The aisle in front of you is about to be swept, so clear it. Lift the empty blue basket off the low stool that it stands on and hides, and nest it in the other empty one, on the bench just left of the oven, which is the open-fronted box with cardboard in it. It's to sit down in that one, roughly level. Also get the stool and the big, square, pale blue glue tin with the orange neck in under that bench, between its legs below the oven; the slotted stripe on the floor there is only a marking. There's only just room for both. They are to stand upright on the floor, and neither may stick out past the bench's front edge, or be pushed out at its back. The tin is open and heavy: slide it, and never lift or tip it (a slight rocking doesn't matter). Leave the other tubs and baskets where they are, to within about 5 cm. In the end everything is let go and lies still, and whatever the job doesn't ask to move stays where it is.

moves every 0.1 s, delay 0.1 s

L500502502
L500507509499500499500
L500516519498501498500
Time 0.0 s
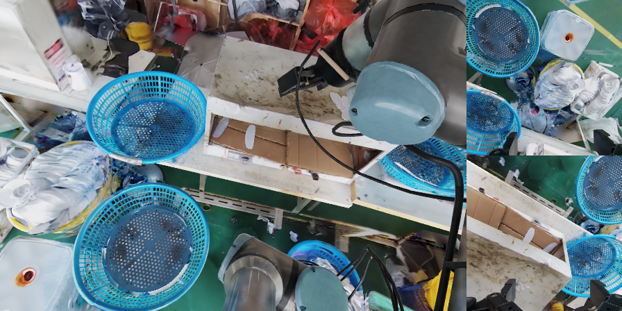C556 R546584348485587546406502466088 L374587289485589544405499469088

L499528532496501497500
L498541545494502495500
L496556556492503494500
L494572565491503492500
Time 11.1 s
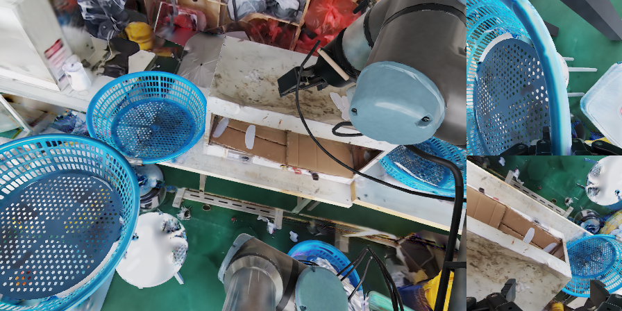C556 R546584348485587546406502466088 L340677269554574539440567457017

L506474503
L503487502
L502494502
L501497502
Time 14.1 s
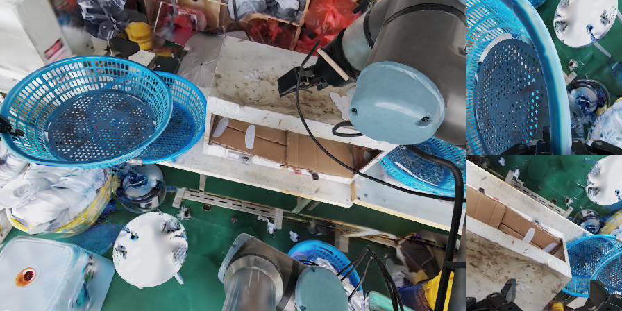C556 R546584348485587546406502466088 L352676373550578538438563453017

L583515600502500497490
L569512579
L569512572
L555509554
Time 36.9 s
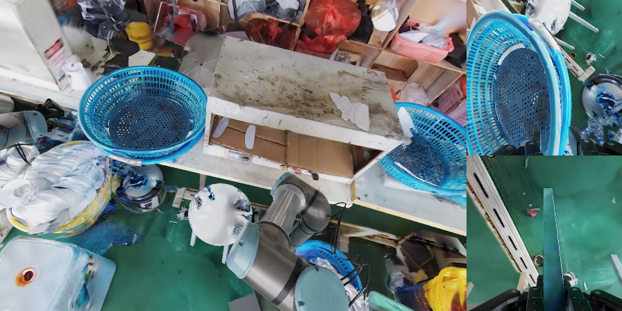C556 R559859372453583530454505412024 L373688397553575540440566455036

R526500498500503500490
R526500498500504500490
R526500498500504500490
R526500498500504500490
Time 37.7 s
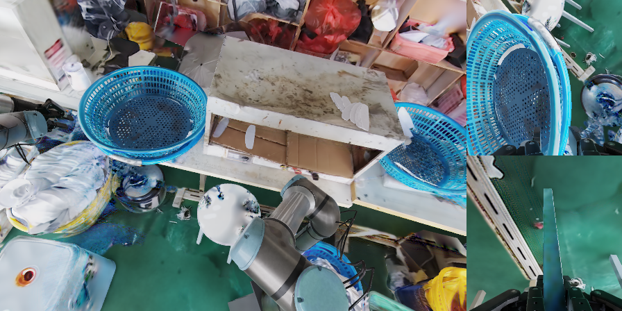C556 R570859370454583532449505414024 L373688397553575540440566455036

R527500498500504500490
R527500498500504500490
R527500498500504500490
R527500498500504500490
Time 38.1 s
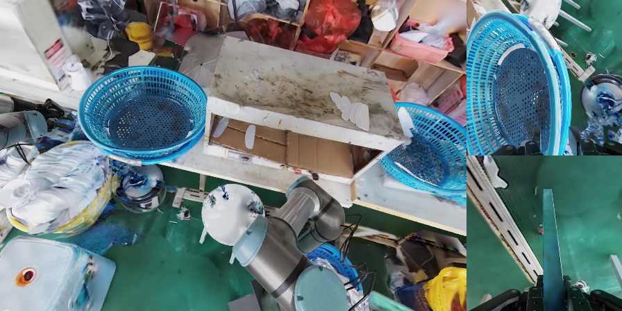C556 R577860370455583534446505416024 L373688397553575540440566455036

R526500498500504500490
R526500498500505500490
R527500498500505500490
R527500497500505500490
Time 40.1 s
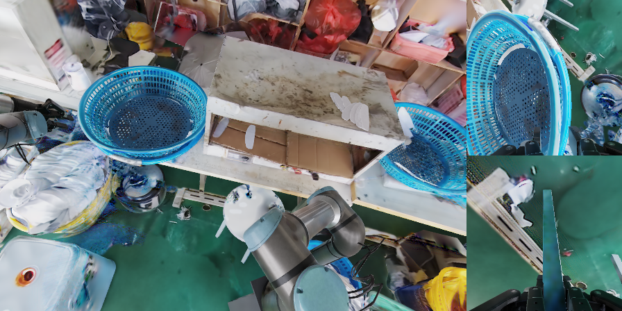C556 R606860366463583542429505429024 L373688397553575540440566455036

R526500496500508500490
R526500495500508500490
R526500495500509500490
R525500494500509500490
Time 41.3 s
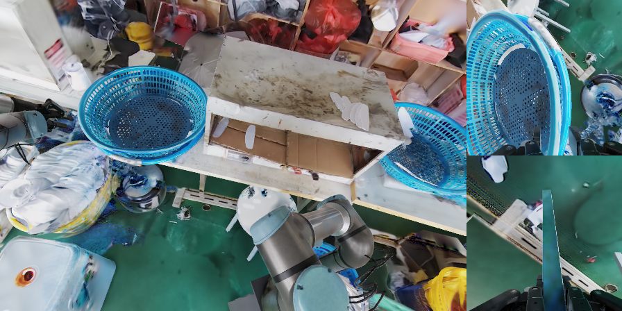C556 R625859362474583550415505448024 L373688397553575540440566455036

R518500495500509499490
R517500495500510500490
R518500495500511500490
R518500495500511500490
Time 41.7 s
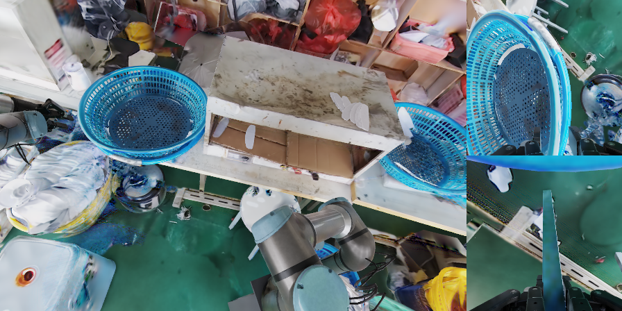C556 R629859361478583552411505454024 L373688397553575540440566455036

R517500495500511500490
R515500495500510500490
R512501496500508500490
R511501496500508500490
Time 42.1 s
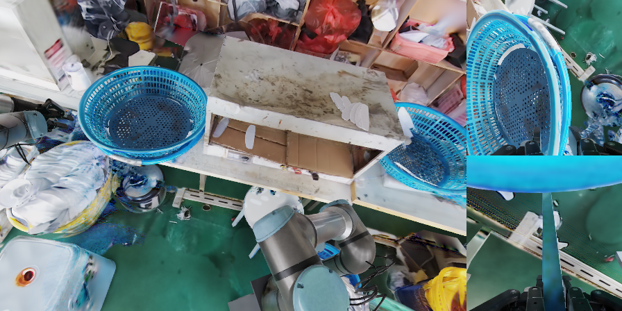C556 R633859360483583554407505463024 L373688397553575540440566455036

R510501496500509500490
R510500496500509500490
R510500496500509500490
R509500496500509500490
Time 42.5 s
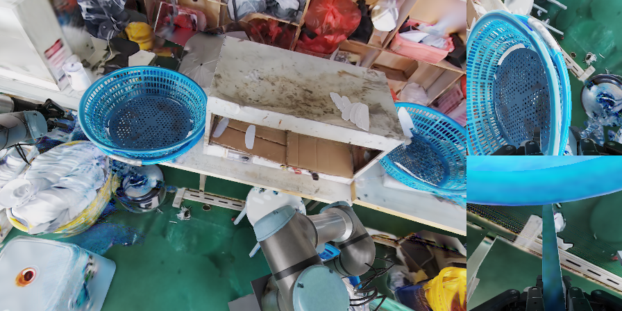C556 R635859360486583555405505469025 L373688397553575540440566455036

R509500496500508500490
R508500497500508500490
R507500497500507500490
R506500497500506500490
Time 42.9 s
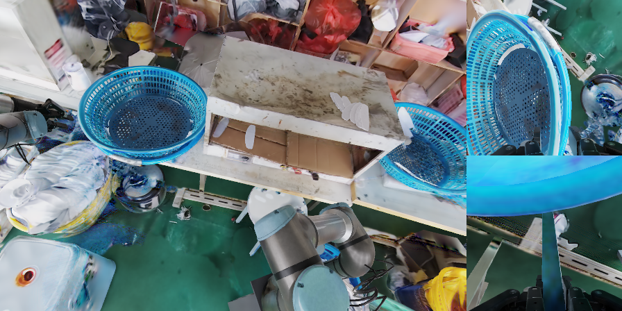C556 R637859359490583555403505476025 L373688397553575540440566455036

R505501498500505500490
R504501498500505499490
R504501498500506499490
R504501497500507499490
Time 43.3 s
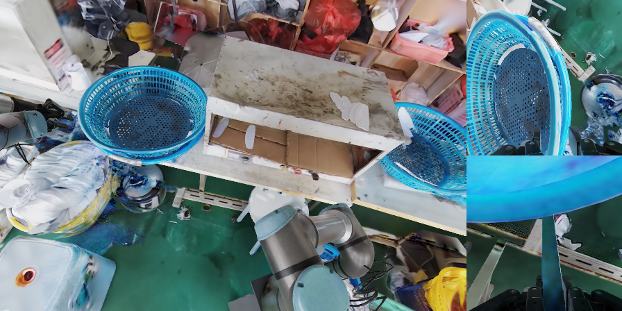C556 R638859359492583556402505480025 L373688397553575540440566455036

R504500497499508500490
R505500497499508500490
R505500497500508500490
R504500498500508500490
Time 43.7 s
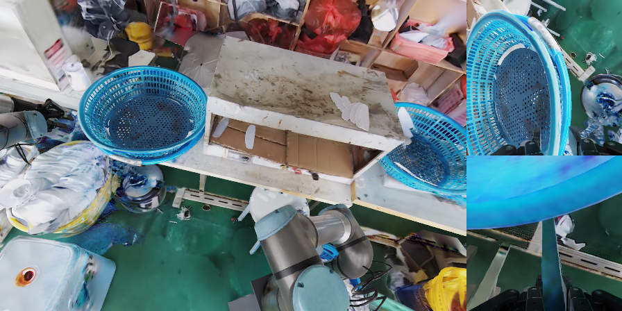C556 R640859358497583556401505486026 L373688397553575540440566455036

R504501498500508500490
R503501498500507500490
R504500498500514500490
R503500497500520500490
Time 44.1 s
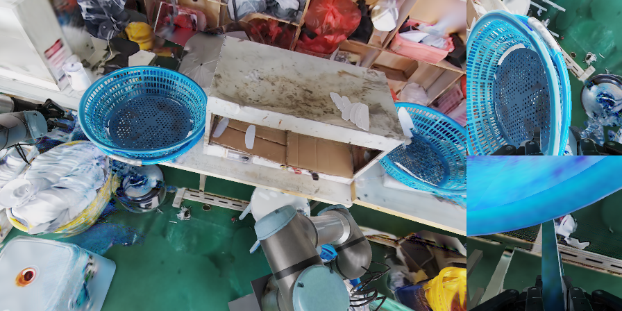C556 R640859358500583556400505493026 L373688397553575540440566455036

R503500497500518500490
R502500498500514500490
R501500498500509500490
R500500499500505500490
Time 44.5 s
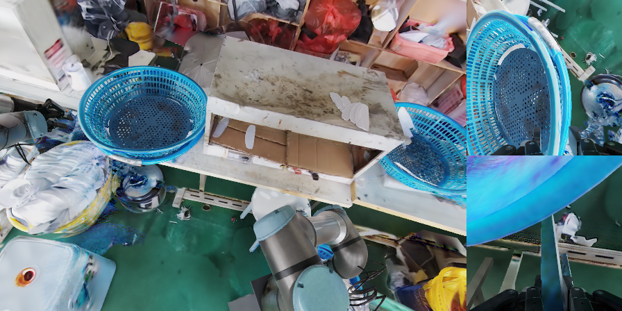C556 R641859357507583556400505506028 L373688397553575540440566455036

hold
hold
hold
hold
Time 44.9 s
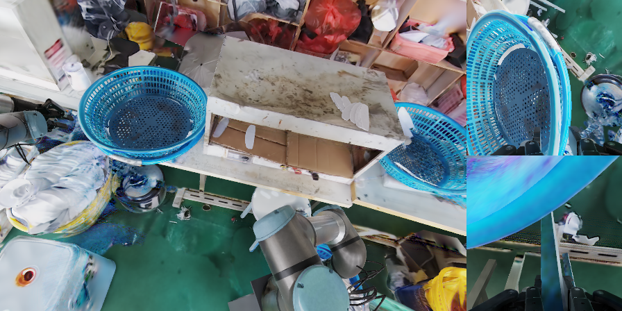C556 R641859357509583555401505509028 L373688397553575540440566455036

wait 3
R500501500
hold
R500502500500499500523
R500501500500500500523
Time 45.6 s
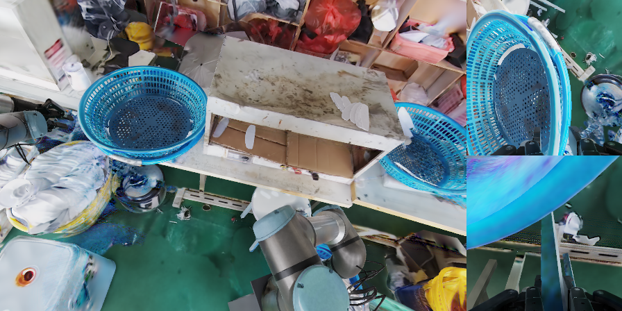C556 R641859357509583555401505509028 L373688397553575540440566455036

R499501500500500500523
R499501499500500500523
R499501499500500500521
R499501499500500500506
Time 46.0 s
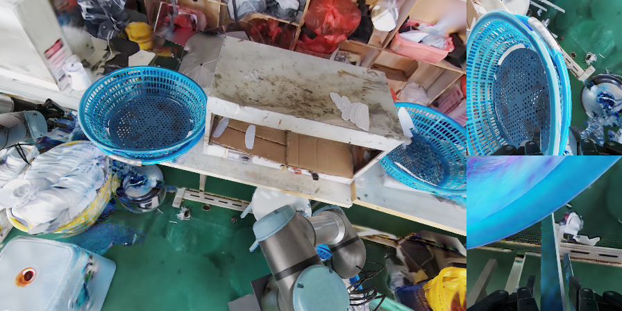C556 R641859357509583555401505509047 L373688397553575540440566455036

hold
hold
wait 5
R499485482500499501512
R497470463499498501512
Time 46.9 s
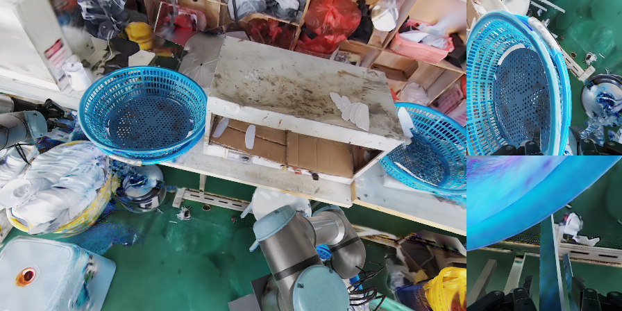C556 R641859357509583555401505509050 L373688397553575540440566455036

R492458446499496501512
R487450436499495502512
R482461447499494502505
R479473462499494502500
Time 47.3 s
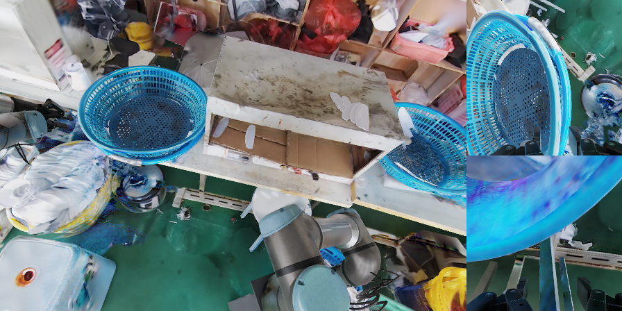C556 R638850344506583555400504505062 L373688397553575540440566455036

R477485477499494502500
R477494486499494502500
R477499491499494502500
R477501493499494502500
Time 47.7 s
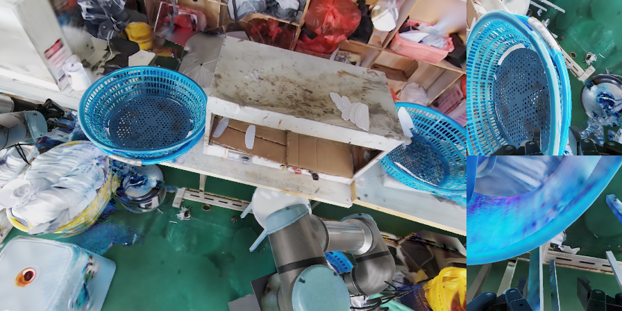C556 R633847338502584554400502500062 L373688397553575540440566455036

R476503494499494502500
R477503495499495502500
R476504496499495502500
R475506496499495502500
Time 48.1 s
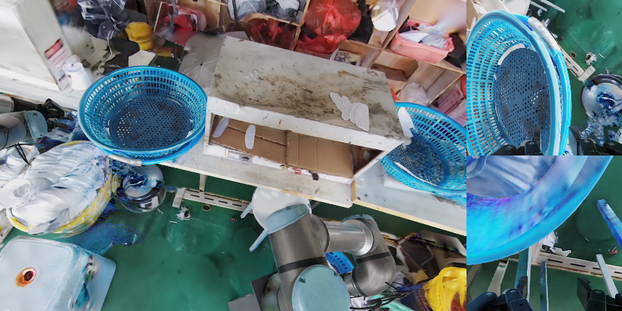C556 R628847337499584554400501496062 L373688397553575540440566455036

R475506497499495502500
R474507497499495502500
R474507497499495502500
R474507497499495502500
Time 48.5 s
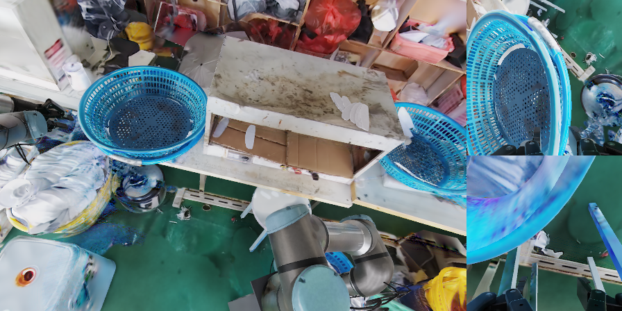C556 R622849336495585553400500492062 L373688397553575540440566455036

R474508497499495502500
R474508498499495502500
R474508498499495502508
R475508498499496502508
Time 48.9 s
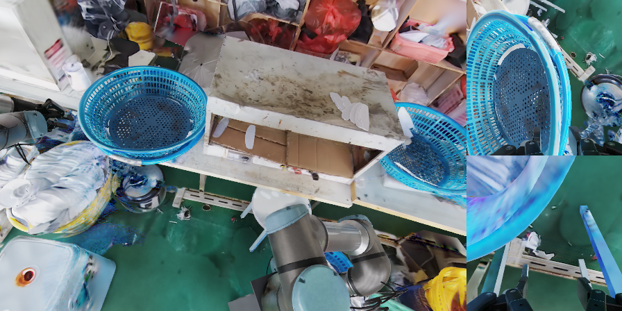C556 R616850336492585552401498488062 L373688397553575540440566455036

R475509499499496502508
R475509499499496502508
R475510499499496502500
R475510499499496501500
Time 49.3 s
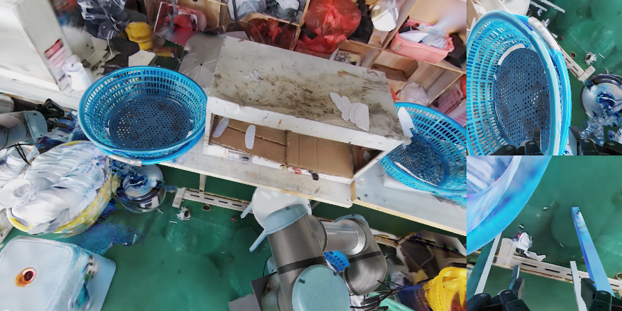C556 R610852335489585551401497484070 L373688397553575540440566455036

R475510499499496501500
R476509499500497501500
R482507499
R484506499500498501500
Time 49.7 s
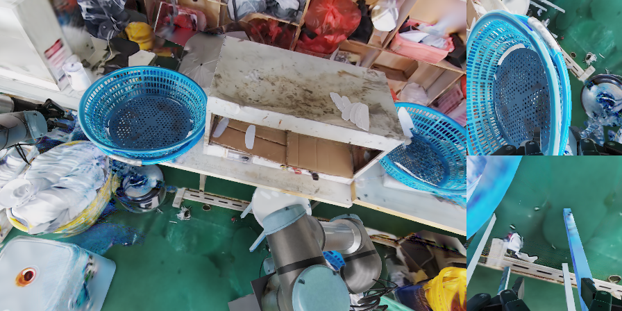C556 R605855335487585551402496482070 L373688397553575540440566455036

R485506500
R485506500499498501500
R485506500
R485506500
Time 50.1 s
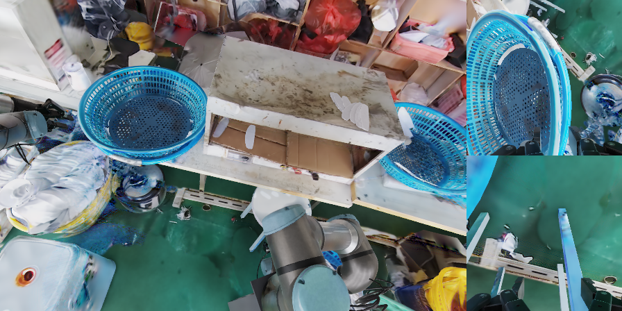C556 R601856335485585550402495480070 L373688397553575540440566455036

R486506500500498501500
R487506500
R489505500
R489505500
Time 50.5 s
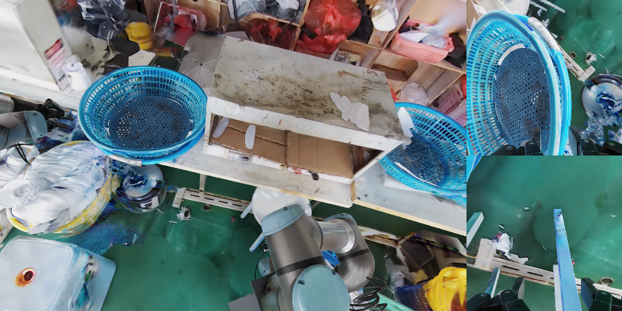C556 R599857335485585550402495479070 L373688397553575540440566455036

R490504500500498500500
R491504500
R492503500
R493503500
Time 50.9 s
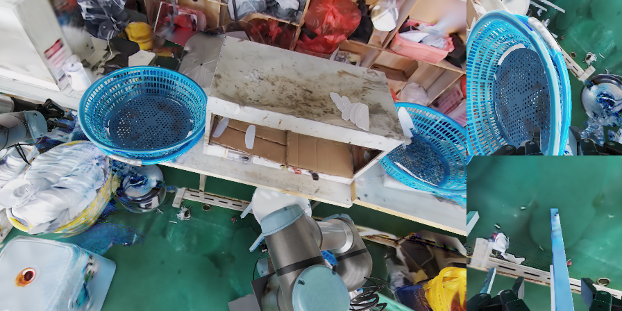C556 R596858335484585550403494478070 L373688397553575540440566455036

R494502500
R495502500499499501500
R495502500
R495502500
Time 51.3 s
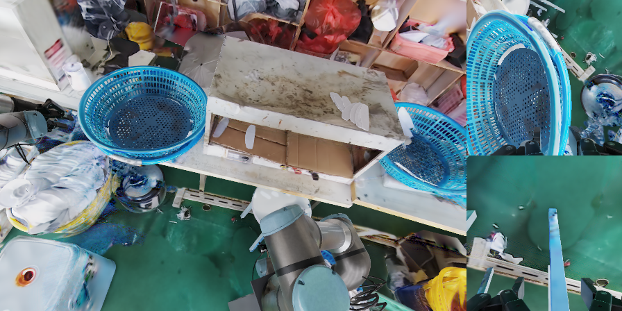C556 R595859335483585550403494477070 L373688397553575540440566455036

R496502500
R496502500
R496502499
R495502499
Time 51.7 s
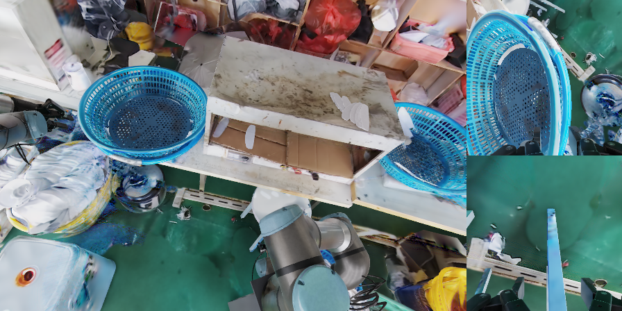C556 R594859335483585549403494477070 L373688397553575540440566455036

R495502499
R495502500
R496502500
R496502500
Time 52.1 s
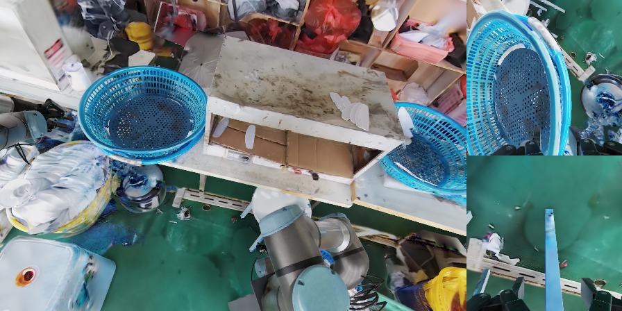C556 R593860335483585549403493477070 L373688397553575540440566455036

R497502500
R498501500
hold
hold
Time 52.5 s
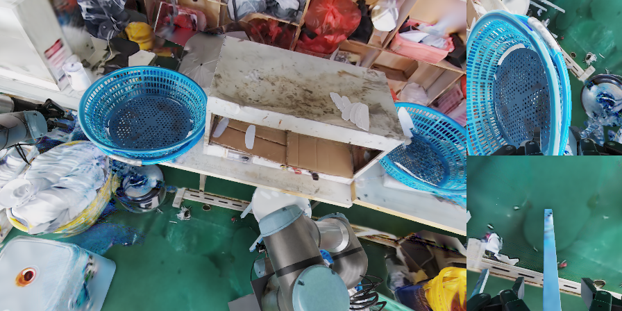C556 R592860335483585549403493477070 L373688397553575540440566455036

hold
R498505503500499500486
R497509507500499500486
R496514510500499500486
R495516512
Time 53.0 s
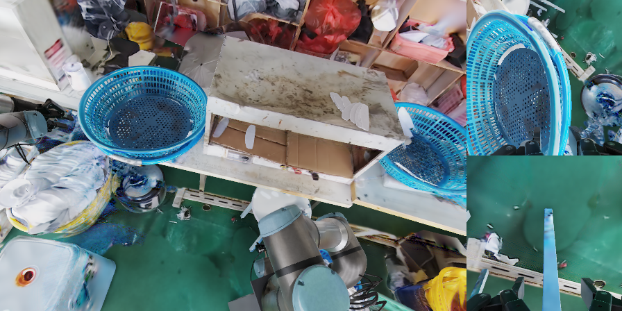C556 R592861336482585549403494476066 L373688397553575540440566455036

R495517513500500500494
R496513511
R497512510
R497512509
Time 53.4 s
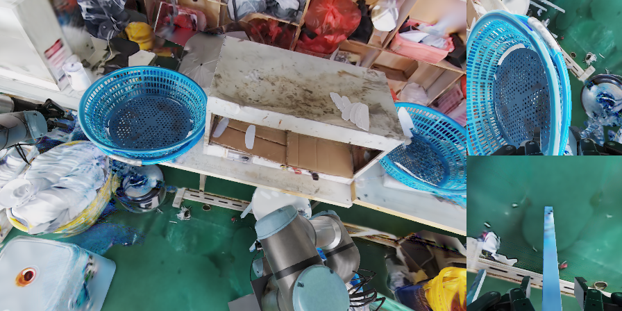C556 R591864339482585549403494476056 L373688397553575540440566455036

R497512509
R497512509
R497511508
R497510508
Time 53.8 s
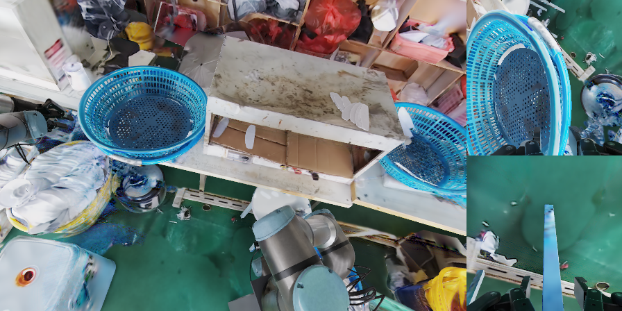C556 R590867341483585549403494476056 L373688397553575540440566455036

R497509507
R497508506
R497508506
R498507505500499501500
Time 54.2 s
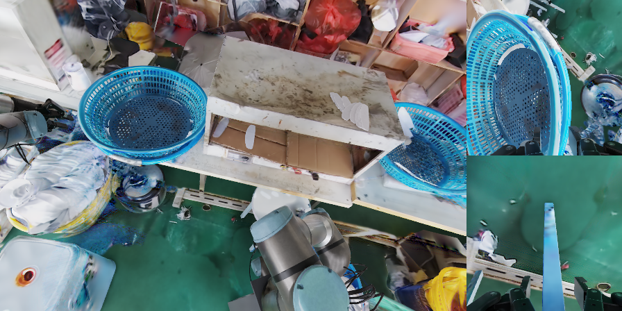C556 R590869343483585549403494476056 L373688397553575540440566455036

R498505504
R499503502
hold
R499499501500500500460
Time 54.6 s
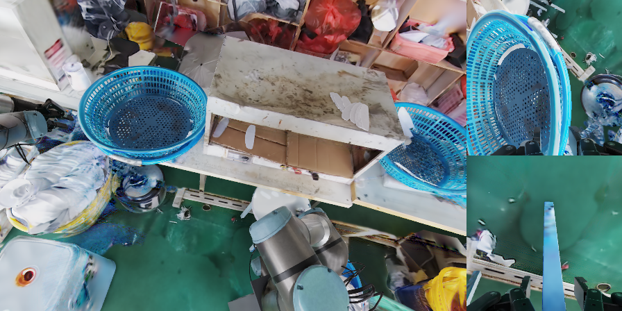C556 R589871344482585549403494476056 L373688397553575540440566455036

R499498500500500500460
R500497500500500500460
R500496500
R501495501500500500460
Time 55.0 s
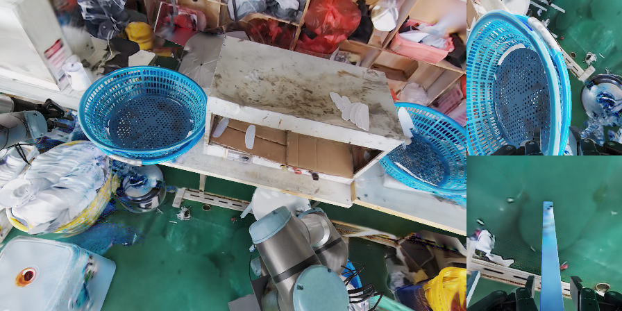C556 R589871343482585549403493475039 L373688397553575540440566455036

R502495502500500500469
R501494503500500500477
R501493504500500500477
R501493505500500500476
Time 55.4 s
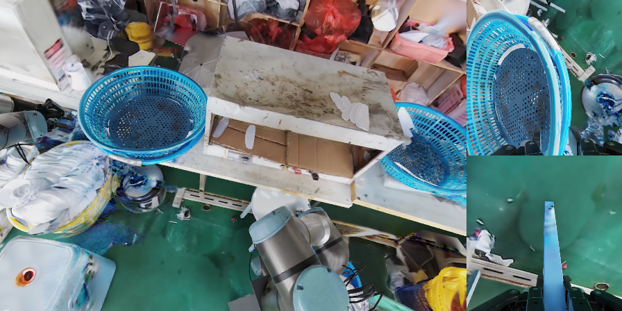C556 R589870344481585549403493475024 L373688397553575540440566455036

R501492506
R501494505
R502495504
R502497503
